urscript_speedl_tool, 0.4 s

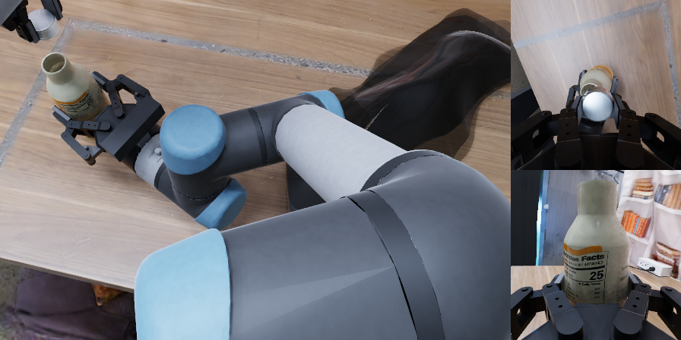R -265 681 499, -78 -1 63, 62 -15 77, 63. L -267 514 496, -1 100 0, 49 0 87, 35. Camera 794, 0 88 48, 100 0 0

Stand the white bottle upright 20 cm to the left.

speedl(in_tool([-0.019, 0.000, 0.000, 0.00, -0.01, -0.01]), a=5) # right
rq_move(135) # right
speedl(in_tool([0.000, 0.000, 0.000, 0.00, 0.00, 0.00]), a=5) # left
rq_move(210) # left
